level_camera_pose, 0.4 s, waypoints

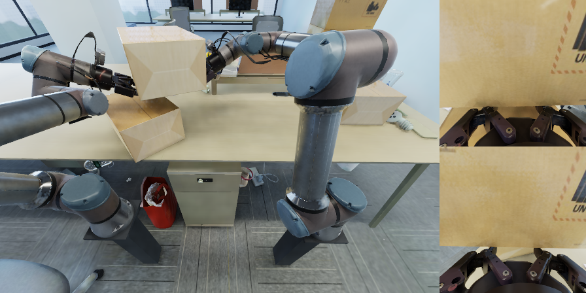R -134 298 727, -81 43 -39, -43 0 90, 87. L -304 297 640, 79 48 38, 44 0 -90, 88. Camera 514, 0 69 72, 100 0 0
R466574432419543461457500590087 L424574410579548538544500410088

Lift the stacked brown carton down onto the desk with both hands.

R475574432416544467464500593088 L431573414581549532537500407088
